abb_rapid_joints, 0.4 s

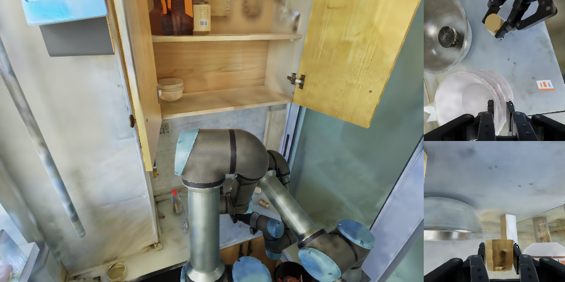R joints 96 -16 134 -275 -78 -5, 477 34 129, 87 31 -39, -34 94 0, 37. L joints 70 -74 140 -178 -90 -90, 486 179 210, 35 -12 -93, -88 31 -37, 19. Camera -269 436 1055, 82 -31 -49, -35 -94 0
T_ROB_R: MoveAbsJ [96.1,-16.1,134.1,-275.3,-77.7,-4.6], vmax, fine, tool0;
T_ROB_R: g_MoveTo 37.2;
T_ROB_L: MoveAbsJ [70.0,-74.4,139.7,-177.7,-89.9,-89.7], vmax, fine, tool0;
T_ROB_L: g_MoveTo 18.9;

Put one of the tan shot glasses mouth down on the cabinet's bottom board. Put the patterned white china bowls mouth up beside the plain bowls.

T_ROB_R: MoveAbsJ [94.3,-38.2,144.4,-262.2,-76.9,-4.6], vmax, fine, tool0;
T_ROB_R: g_MoveTo 0.0;
T_ROB_L: MoveAbsJ [68.1,-94.3,134.7,-151.9,-88.2,-93.8], vmax, fine, tool0;
T_ROB_L: g_MoveTo 0.5;
